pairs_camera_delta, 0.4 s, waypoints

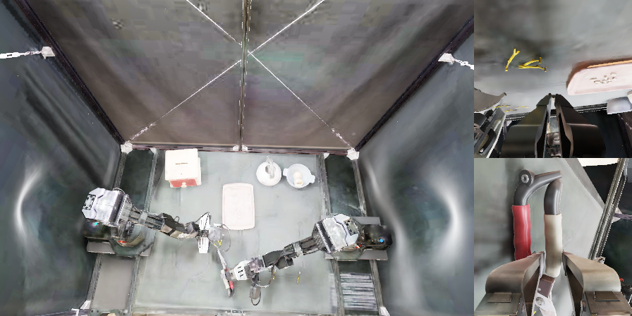R -50 487 1105, -79 46 40, -51 -14 -85, 19. L -71 336 1164, 70 25 67, 2 -94 33, 3. Camera 1247, 2 -44 -90

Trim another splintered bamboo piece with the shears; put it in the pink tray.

R: position x=+2 y=-3 z=+8 rotation rx=+4.1 ry=+15.0 rz=-7.6 grip=-19 | L: position x=+60 y=-54 z=+27 rotation rx=+16.5 ry=-3.3 rz=+32.2 grip=-3
